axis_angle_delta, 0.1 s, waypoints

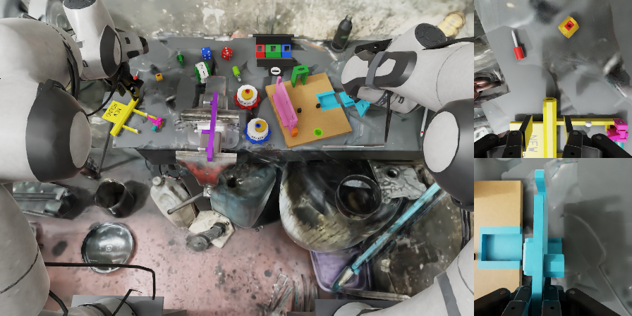R 643 -369 62, 22 5 -97, 27 -96 1, 9. L 645 331 61, 0 -1 -100, -38 -92 1, 41. Camera 72 -2 922, 39 0 -92, 2 -100 1

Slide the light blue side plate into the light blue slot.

right position: 1.2 0.0 -0.8; rotation: 0.29 -0.91 0.30 2.0; gripper: 0.0
left position: 0.0 0.0 0.0; rotation: 0.21 -0.60 0.77 0.8; gripper: 4.1
